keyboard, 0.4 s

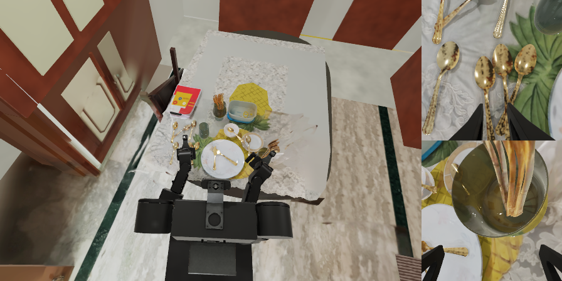R 271 1129 496, 5 80 60, 76 36 -55, 99. L -126 1172 581, -4 83 56, 100 0 7, 25. Camera 1248, 1 87 49, 100 -1 0

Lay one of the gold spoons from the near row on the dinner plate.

R> x1 L> a5 f8 s5 q2
